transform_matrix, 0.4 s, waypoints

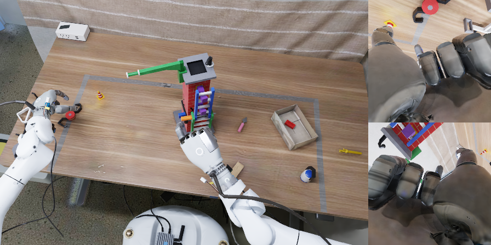R 448 -22 284, 82 19 -54, -42 -44 -79, 36, tips -51 -139 235, -48 -184 235, -20 -143 134, 1 -143 131, 21 -149 124. L 599 445 115, 29 -26 -92, 59 81 -4, 49, tips -70 136 220, -69 196 221, -32 149 122, -11 151 120, 9 156 112. Camera 32 -62 1116, 47 6 -88, 12 -99 0
right matrix: 0.387 -0.417 0.822 0.448 -0.877 -0.443 0.188 -0.022 0.285 -0.794 -0.537 0.284; gripper: 0.036; thumb: -0.051 -0.139 0.235; index: -0.048 -0.184 0.235; middle: -0.020 -0.143 0.134; ring: 0.001 -0.143 0.131; little: 0.021 -0.149 0.124
left matrix: -0.753 0.590 0.290 0.599 0.532 0.806 -0.260 0.445 -0.387 -0.042 -0.921 0.115; gripper: 0.049; thumb: -0.070 0.136 0.220; index: -0.069 0.196 0.221; middle: -0.032 0.149 0.122; ring: -0.011 0.151 0.120; little: 0.009 0.156 0.112

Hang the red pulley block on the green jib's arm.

right matrix: 0.514 -0.510 0.689 0.416 -0.784 -0.605 0.137 -0.085 0.348 -0.611 -0.711 0.213; gripper: 0.039; thumb: -0.051 -0.140 0.234; middle: -0.020 -0.142 0.135
left matrix: -0.873 0.423 0.244 0.596 0.409 0.906 -0.105 0.490 -0.265 0.008 -0.964 0.052; gripper: 0.052; thumb: -0.070 0.137 0.220
